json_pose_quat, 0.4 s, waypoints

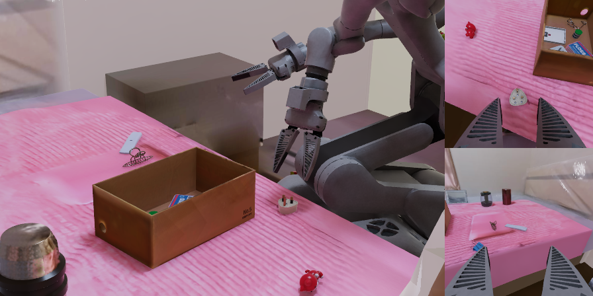R 341 -272 162, 93 -3 -37, -2 -100 3, 119. L 384 269 99, 36 31 -88, 65 -76 0, 74. Camera 1016 1764 833, -27 -88 -38, -96 29 0
{"right": {"position": [0.341, -0.272, 0.162], "rotation": [0.018, 0.827, 0.002, 0.562], "gripper": 0.119}, "left": {"position": [0.384, 0.269, 0.099], "rotation": [0.086, -0.909, -0.337, -0.230], "gripper": 0.074}}

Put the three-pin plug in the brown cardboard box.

{"left": {"position": [0.380, 0.270, 0.080], "rotation": [0.086, -0.909, -0.337, -0.231], "gripper": 0.075}}
